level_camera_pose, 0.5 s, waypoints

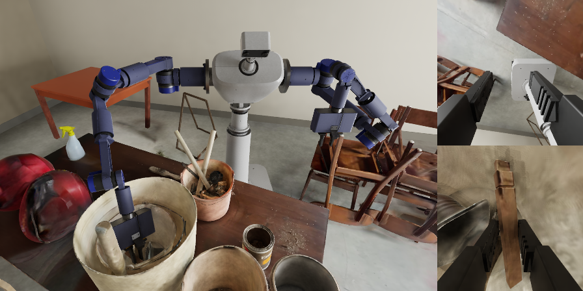R -276 769 449, 14 89 -43, -66 -24 -71, 18. L 443 545 815, 0 100 0, -100 0 -2, 35. Base. Camera 862, 0 56 83, 100 0 0
R431692362514589457434476429018 L611636454500600500400500498035 B500500500

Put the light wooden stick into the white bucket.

R431693362514590458433477429032
